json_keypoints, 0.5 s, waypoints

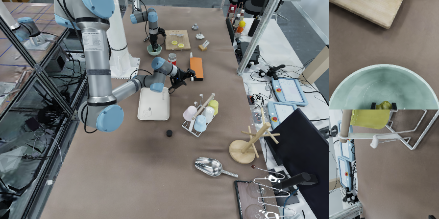R 548 -298 171, 72 24 -65, -67 0 -74, 87. L 241 219 42, 0 0 -100, 49 -87 0, 25. Camera 413 -1138 1000, -3 58 -81, 100 6 0
{"right": {"points": [461.6, -326.7, 248.5, 584.1, -298.5, 210.3, 512.7, -298.3, 130.8]}, "left": {"points": [241.0, 219.3, 162.3, 251.6, 199.9, 42.3, 229.7, 238.8, 42.4]}}

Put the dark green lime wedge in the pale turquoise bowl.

{"right": {"points": [461.8, -326.9, 248.7, 584.5, -298.7, 210.7, 512.7, -298.6, 130.8]}, "left": {"points": [240.9, 219.1, 160.5, 257.8, 188.6, 40.4, 223.4, 249.8, 40.6]}}
